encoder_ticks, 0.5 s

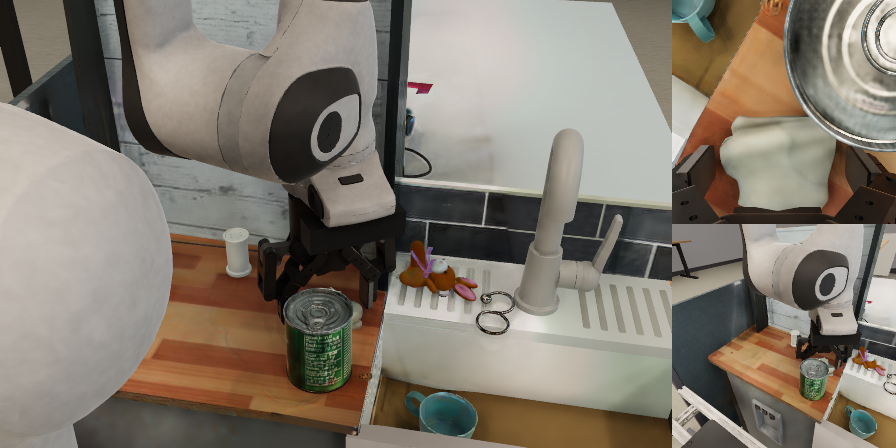R joints -10 18 -3 -153 5 170 85, 396 -97 155, 0 0 -100, -54 84 0, 80. Camera -181 -221 639, 83 16 -54, 20 -98 0
1932,2248,2018,310,2106,3986,3011,80

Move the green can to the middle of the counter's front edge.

1952,2118,2000,257,2088,3901,3012,80
